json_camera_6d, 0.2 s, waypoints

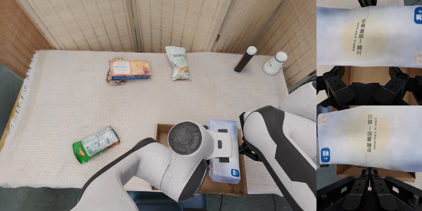R 296 155 633, -16 56 81, 9 -81 58, 1. L 177 157 658, 37 28 88, -5 96 -28, 85. Camera 858, 1 -38 -93
{"right": {"position": [0.296, 0.155, 0.633], "rotation": [-0.983, -0.166, -0.077, 0.092, -0.812, 0.576], "gripper": 0.001}, "left": {"position": [0.177, 0.157, 0.658], "rotation": [0.926, -0.061, -0.373, -0.050, 0.959, -0.280], "gripper": 0.085}}

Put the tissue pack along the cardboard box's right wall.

{"right": {"position": [0.286, 0.179, 0.666], "rotation": [-0.981, -0.151, -0.123, 0.056, -0.824, 0.564], "gripper": 0.000}, "left": {"position": [0.206, 0.187, 0.678], "rotation": [0.916, -0.050, -0.398, -0.067, 0.959, -0.274], "gripper": 0.085}}
